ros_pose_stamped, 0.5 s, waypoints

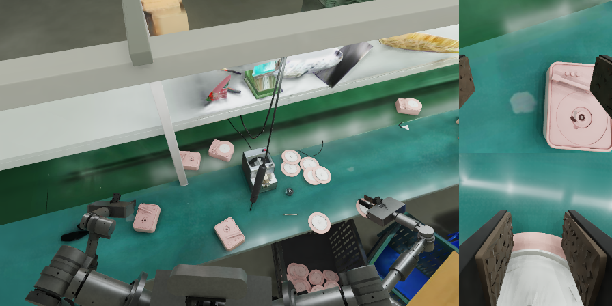R 519 -683 22, 69 46 -55, 55 -84 -1, 31. L 377 441 155, 59 0 -80, 1 -100 1, 78. Camera -98 -49 1263, 57 3 -82, 6 -100 0
right_pose: {position: {x: 0.5192, y: -0.6826, z: 0.0219}, orientation: {x: -0.845, y: -0.251, z: -0.452, w: 0.139}}
right_gripper: {position: 0.0309}
left_pose: {position: {x: 0.3772, y: 0.4406, z: 0.1551}, orientation: {x: 0.950, y: 0.004, z: 0.313, w: 0.002}}
left_gripper: {position: 0.0780}

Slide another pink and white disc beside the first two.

right_pose: {position: {x: 0.5149, y: -0.6814, z: 0.0415}, orientation: {x: -0.846, y: -0.253, z: -0.448, w: 0.139}}
right_gripper: {position: 0.0307}
left_pose: {position: {x: 0.3770, y: 0.4403, z: 0.1550}, orientation: {x: 0.950, y: 0.004, z: 0.312, w: 0.002}}
